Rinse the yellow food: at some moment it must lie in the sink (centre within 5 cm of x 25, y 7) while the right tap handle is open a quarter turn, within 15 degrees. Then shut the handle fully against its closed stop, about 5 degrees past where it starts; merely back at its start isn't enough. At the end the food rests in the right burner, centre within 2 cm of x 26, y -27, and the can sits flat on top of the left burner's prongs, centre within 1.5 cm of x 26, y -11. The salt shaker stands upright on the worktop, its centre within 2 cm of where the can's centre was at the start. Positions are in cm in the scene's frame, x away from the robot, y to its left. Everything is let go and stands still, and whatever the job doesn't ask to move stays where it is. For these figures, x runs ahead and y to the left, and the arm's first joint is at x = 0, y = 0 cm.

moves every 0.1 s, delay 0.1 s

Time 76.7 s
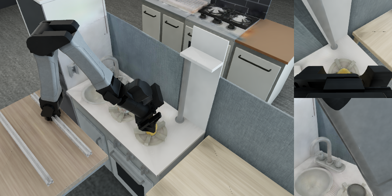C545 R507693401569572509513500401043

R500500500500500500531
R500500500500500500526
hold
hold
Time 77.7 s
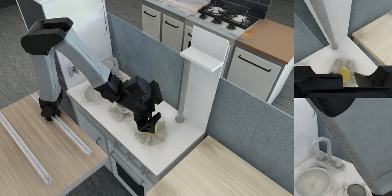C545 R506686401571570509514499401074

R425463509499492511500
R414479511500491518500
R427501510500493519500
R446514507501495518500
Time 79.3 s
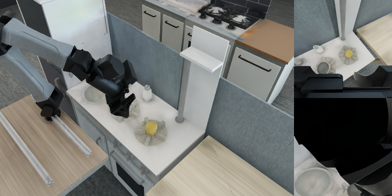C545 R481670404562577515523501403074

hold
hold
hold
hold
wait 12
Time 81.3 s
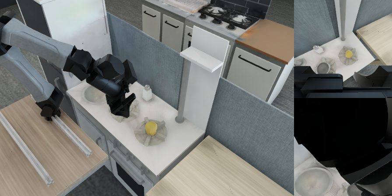C545 R481669403562577515523501403074

hold
hold
hold
hold
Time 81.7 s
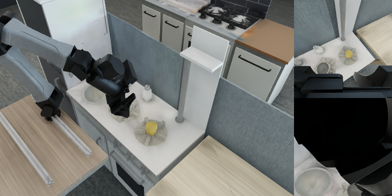C545 R481669403562577515523501403074

done
